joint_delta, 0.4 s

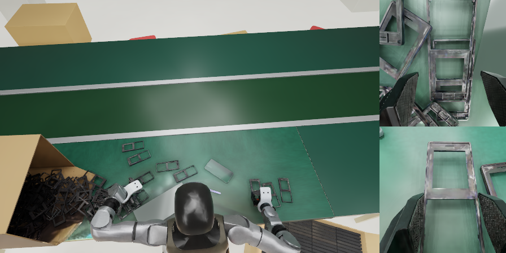R joints 38 -67 5 -7 67 -11 0, 189 -330 27, 80 -3 -60, -5 -100 -1, 51. L joints -32 99 -49 -11 -40 35 -46, 199 290 46, 7 -14 -99, -82 -57 2, 62. Camera -130 23 1117, 57 -3 -82, -8 -100 -1

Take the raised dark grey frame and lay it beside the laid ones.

R467526533537468494512489 L527465478554504432524501
